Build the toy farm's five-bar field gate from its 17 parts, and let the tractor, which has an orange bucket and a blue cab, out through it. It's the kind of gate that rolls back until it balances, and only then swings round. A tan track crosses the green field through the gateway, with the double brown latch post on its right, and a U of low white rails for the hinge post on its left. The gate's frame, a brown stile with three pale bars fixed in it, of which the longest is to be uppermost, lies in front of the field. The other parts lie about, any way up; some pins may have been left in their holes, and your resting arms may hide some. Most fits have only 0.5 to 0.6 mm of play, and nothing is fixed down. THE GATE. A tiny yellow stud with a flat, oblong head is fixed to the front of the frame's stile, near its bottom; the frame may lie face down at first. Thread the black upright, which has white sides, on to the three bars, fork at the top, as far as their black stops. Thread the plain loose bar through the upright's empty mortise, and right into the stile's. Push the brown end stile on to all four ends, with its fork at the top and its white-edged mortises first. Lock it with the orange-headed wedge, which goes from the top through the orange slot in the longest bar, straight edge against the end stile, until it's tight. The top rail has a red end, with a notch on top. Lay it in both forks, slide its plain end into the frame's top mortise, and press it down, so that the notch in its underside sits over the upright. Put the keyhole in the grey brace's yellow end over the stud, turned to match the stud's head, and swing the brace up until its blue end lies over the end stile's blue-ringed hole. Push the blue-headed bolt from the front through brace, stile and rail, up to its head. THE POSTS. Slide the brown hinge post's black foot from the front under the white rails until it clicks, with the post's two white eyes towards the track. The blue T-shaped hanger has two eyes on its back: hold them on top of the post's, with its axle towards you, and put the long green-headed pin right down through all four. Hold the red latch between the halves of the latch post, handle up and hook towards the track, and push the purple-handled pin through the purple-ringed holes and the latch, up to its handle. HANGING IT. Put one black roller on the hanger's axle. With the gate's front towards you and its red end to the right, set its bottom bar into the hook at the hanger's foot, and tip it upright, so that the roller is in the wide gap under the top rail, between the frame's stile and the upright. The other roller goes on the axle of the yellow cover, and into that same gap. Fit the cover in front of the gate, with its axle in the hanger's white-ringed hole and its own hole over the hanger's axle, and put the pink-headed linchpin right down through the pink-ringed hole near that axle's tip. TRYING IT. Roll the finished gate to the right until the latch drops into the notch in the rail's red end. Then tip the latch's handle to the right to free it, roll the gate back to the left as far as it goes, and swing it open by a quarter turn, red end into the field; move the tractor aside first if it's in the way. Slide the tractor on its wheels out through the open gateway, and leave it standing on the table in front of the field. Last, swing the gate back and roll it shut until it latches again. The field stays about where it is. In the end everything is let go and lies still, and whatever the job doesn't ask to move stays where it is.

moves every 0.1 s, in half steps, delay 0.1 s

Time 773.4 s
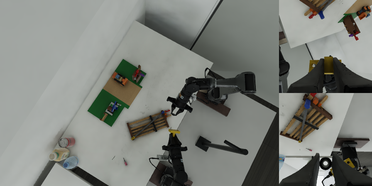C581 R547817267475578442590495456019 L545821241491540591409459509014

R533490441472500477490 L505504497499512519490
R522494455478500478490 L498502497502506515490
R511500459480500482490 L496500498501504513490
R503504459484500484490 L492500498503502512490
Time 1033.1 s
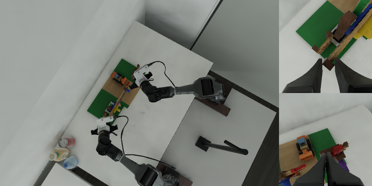C581 R493821323462569561584498555000 L449833257488587548598502522019

L497496499500500500495
L500496500500500500508
hold
hold
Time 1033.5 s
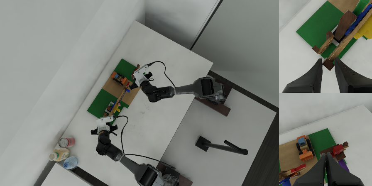C581 R493821323462569561584498555000 L449833257488587548598502522019

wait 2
L499498505499498498500
L498500508499498494500
L502500515
L505502520
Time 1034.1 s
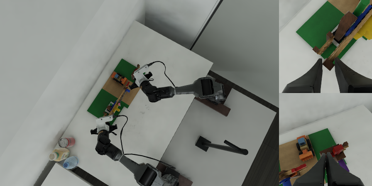C581 R493821323462569561584498555000 L448832258488587548598501522019

L509502523
L508502521
L509502520
L509502520
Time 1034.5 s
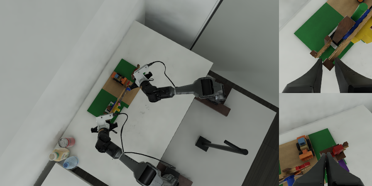C581 R493821323462569561584498555000 L449832260489587547597500523019

L510502522
L509502520
L507502517
L504502511
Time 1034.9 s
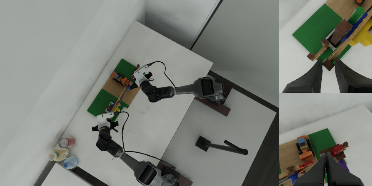C581 R493821323462569561584498555000 L450832262490588547597499523019

L503502510
L502502508
L501502506
hold
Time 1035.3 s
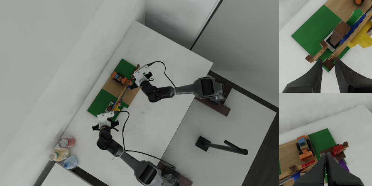C581 R493821323462569561584498555000 L451832263490587547597499523019

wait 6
L502500503
L503502505
L503500510
L502500511
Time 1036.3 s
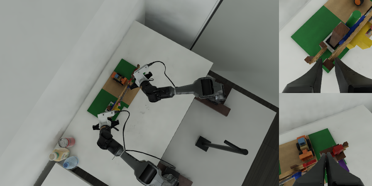C581 R493821323462569561584498555000 L451832264489587548597500523019

L502500511
L501500509498502501500
L499500505
hold
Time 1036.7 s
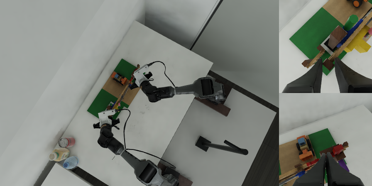C581 R493821323462569561584498555000 L452832266489587548597500522019

hold
hold
hold
hold
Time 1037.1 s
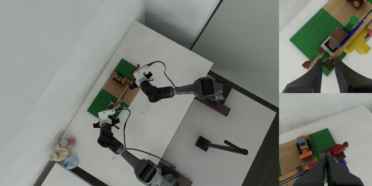C581 R493821323462569561584498555000 L452832266489587548598500522019

hold
hold
L502500503
L506498510
L509500516
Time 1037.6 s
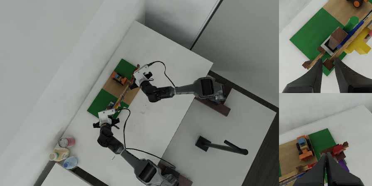C581 R493821323462569561584498555000 L452832266489587547598500522019

L511500519
L514500524
L514500524
L512500521
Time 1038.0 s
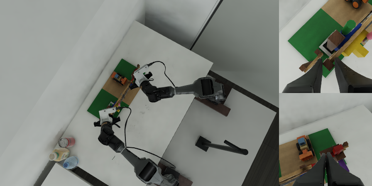C581 R493821323462569561584498555000 L453832268489588547598500522019

L511498519
L511498519
L512500521
L509498516
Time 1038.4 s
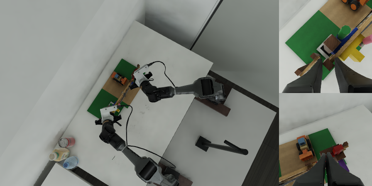C581 R493821323462569561584498555000 L454833270490588547597500523019

L508498514
L507498512
L507498512
L507498512
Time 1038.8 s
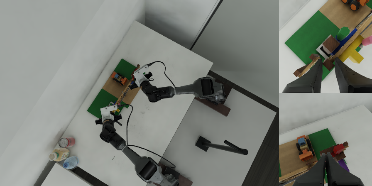C581 R493821323462569561584498555000 L454833271489588546597500523019

L506498510
L505498509
L505498509
L503498505
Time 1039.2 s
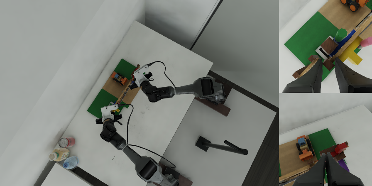C581 R493821323462569561584498555000 L455833272489588546597500522019

hold
L497498495
L494498494
L494498494
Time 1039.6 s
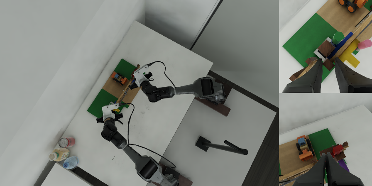C581 R493821323462569561584498555000 L456833273489588547598500522019

L494498494
L494498494
L498498497
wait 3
R502506503498502501500
R501510506498504501500
R501514509498506501500
R503520512497508499500
R506514518
R509508520500502500500
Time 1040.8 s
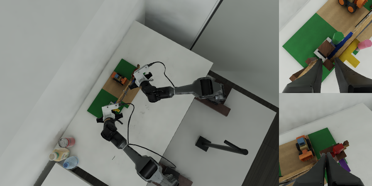C581 R493822323463570561585499553000 L456833273490588547598500522019

R510504522
R509500520
R507494519
R508490518
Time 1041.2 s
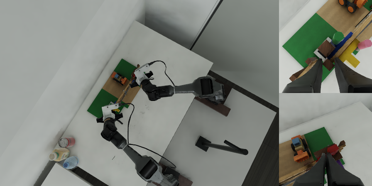C581 R494824326465570562586498552000 L456833273490588547598500522019

R507490519
R505490520
R503490521
R504490523
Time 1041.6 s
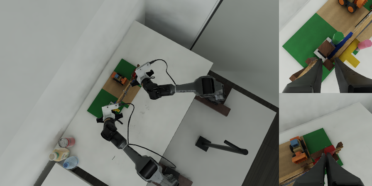C581 R495823327464570561586498552000 L456833273490588547598500522019

R503490521
R502492520
R501492518
R501492518
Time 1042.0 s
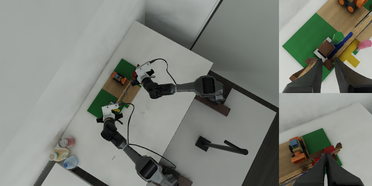C581 R496823328464571561585498552000 L456833273490588547598500522019

R501492518
R501492518
R500492516
R499494514
R498494513
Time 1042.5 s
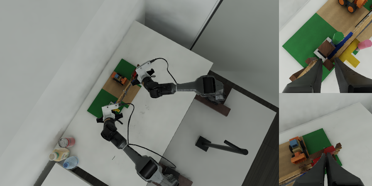C581 R496823328464571560585499552000 L456833273490588547598500522019

R500494512
R500496512
R500496512
R499496510
R499496510
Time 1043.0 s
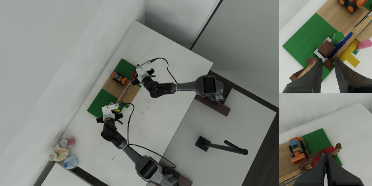C581 R496823329463571560585499552000 L456833273490588547598500522019

R500496507
R499496505
R499496505
R499496505
R499496505
R498498504
R498498504
R499498503
R498496504
R498498504
R499498503
R499498503
R499498503
hold
R500498504
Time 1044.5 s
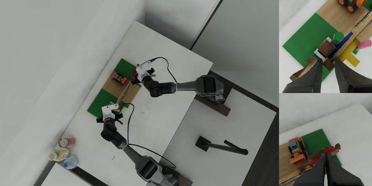C581 R496822329464571561585499552000 L456833273490588547598500522019

R501498506
R503498505
R504500507
R505500504
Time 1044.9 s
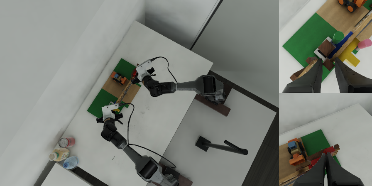C581 R496822330464570561586499552000 L456833273490588547598500522019

hold
hold
R500500496
R499502494
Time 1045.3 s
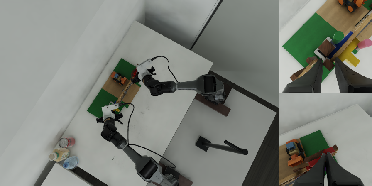C581 R497822331464570561586499552000 L456833273490588547598500522019

R499502494
R500500496
R500500496
R500502496
R500502496
R500502496
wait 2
L495498496501500502500
L492496491504500502500
L490496487
L488498488
L489498490
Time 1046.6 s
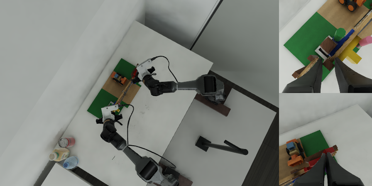C581 R497822331464570561586499552000 L455832271489587547598500521019

L489500490
L489500486
L488500484
L488500484
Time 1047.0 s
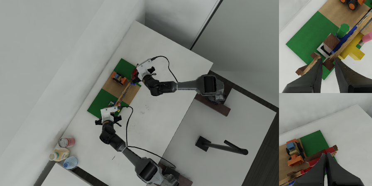C581 R497822331464570561586499552000 L454832270489587548598501520019

L488500484
L488500484
L487500487
L489502490
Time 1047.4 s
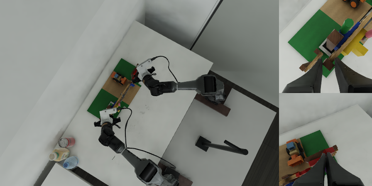C581 R497822331464570561585499552000 L453832267489587548598501520019

L494502494
L496502498
L496502498
L496502498
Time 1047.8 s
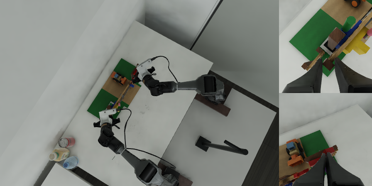C581 R497822331464570561585499552000 L452832267489587548598502520019

L496502498
hold
hold
hold
hold
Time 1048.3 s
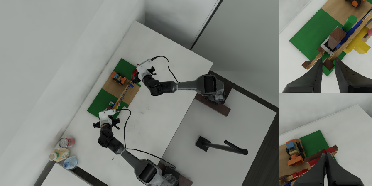C581 R497822331464570561585499552000 L452832266489587548598501521019

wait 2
R499498491499502498500 L495500491
R502496483 L489500481
R502494480 L483500471499498498500
R504496479 L481500467
R504498484498504497500 L487500473
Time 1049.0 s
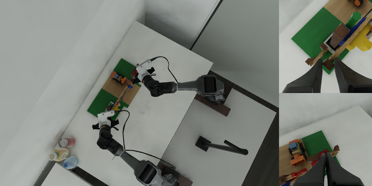C581 R496821330463570561585500552000 L450832264489587549597500522019

R504498484498506497500 L489500477
R505498481498504497500 L491500477
R506504483497504495500 L493502481
R506506483497504495500 L494502482
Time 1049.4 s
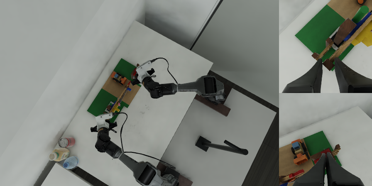C581 R496819328463569562585499552000 L448832261489587549597500523019

R505504481497504495500 L496502486
R503506482497504495500 L497502488
R505510485497504495500 L496502486
R506512490497504495500 L495502484
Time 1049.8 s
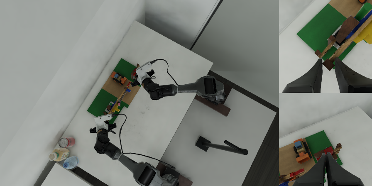C581 R495817326463569562586500552000 L447832259488586549597500523019

R506514494497504495500 L496502486
R506512494497502495500 L500502488
R506512494 L502502492
R504510495 L503502494
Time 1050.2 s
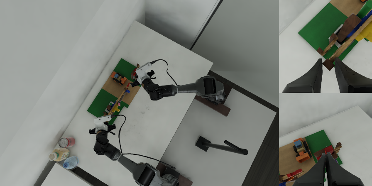C581 R496818326464569562586499551000 L446832258488587549597500523019

R502506496 L501502495
R501504497 L501502495
L501502495
L501502495
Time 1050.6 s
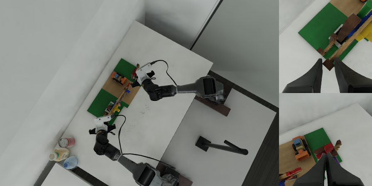C581 R496819325465571562586498551000 L446832258489587549597500523019

L502502496
L502502496
hold
hold
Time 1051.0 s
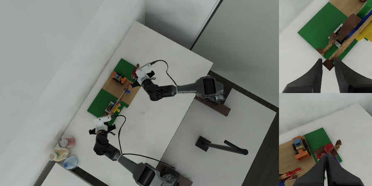C581 R496819325465571562586498551000 L447832258489587549597500522019

R502496496500492500540 L507502496498494501500
R506492490499484498540 L511502496499488503500
R511498491498474497540 L518502492499480503500
R510502494496466498535 L521502492499476503500
R512516497497460499522 L521502492499474503500
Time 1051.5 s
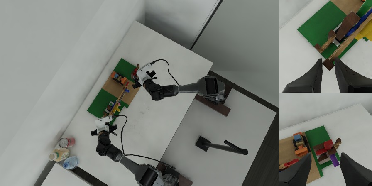C581 R498819323462572558581496558053 L449832256486587548596499529019

R514526504498456501508 L521502492499474503500
R515540503499456503500 L525502495499472503500
R514548501500454504500 L526502494499468503500
R510564494497462506500 L529502494499466503500
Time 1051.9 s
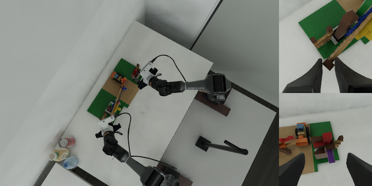C581 R502824324452573548566494575068 L453832255479587546590498544019

R505568492497470506500 L527504495498468504500
R499552491495482508500 L517504497498476504500
R488538495493490509500 L521504499499478505500
R479532501492494507500 L525504499499478505500
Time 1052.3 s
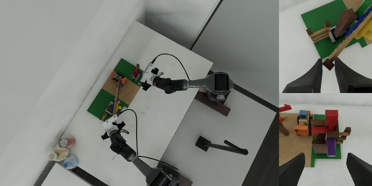C581 R504834324444573541553494584068 L458832255473587542581498558019

R484526500491496505500 L532504502497478506500
R491520501492500502500 L530504503496482505500
R496512498492500502500 L525506504496488505500
R498510497492502502500 L515506503495494508500
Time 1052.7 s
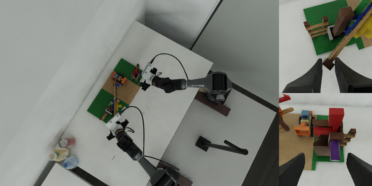C581 R502836324442572539551495586068 L463832255468587538572497569019

R497510499492502502500 L513506502495498508500
R498510497492502502500 L514506504495498508500
R499508498494502501500 L516506504494498506500
R501506497 L516508504494498506500
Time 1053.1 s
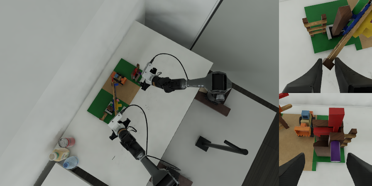C581 R502837324442572538551496586068 L465832256465586537568496573019

R501504497 L516508504494500506500
L515508503492500507500
L513508502492502507500
L509508499492504507500
